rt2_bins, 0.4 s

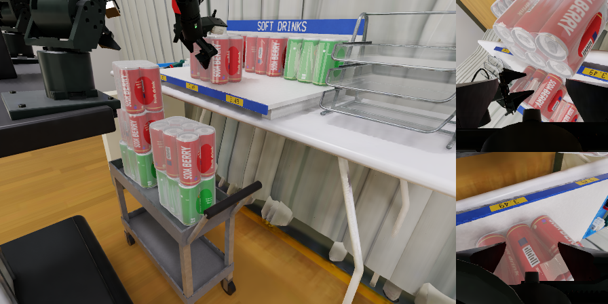R 406 -1 120, 47 40 -79, 5 88 47, 86. L 229 211 164, 36 -77 -53, 52 64 -57, 86. Camera -86 -667 205, 61 65 -45, 73 -68 2

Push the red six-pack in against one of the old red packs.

0 167 127 127 128 129 129 0 127 129 127 128 126 128 0
